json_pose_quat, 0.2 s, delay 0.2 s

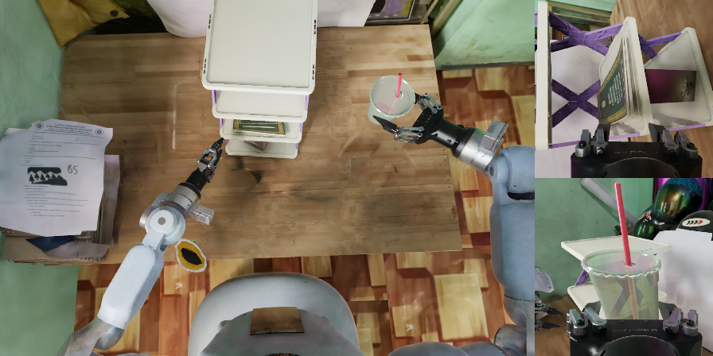R 541 -266 508, 61 75 -26, 78 -63 -1, 78. L 544 134 238, 82 -43 -38, -34 18 -92, 54. Camera 183 11 1324, 23 -1 -97, -3 -100 0
{"right": {"position": [0.541, -0.266, 0.508], "rotation": [0.265, -0.717, -0.339, -0.548], "gripper": 0.078}, "left": {"position": [0.544, 0.134, 0.238], "rotation": [0.288, -0.432, 0.711, -0.474], "gripper": 0.054}}

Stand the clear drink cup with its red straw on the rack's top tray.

{"right": {"position": [0.572, -0.240, 0.608], "rotation": [0.287, -0.699, -0.373, -0.538], "gripper": 0.068}}
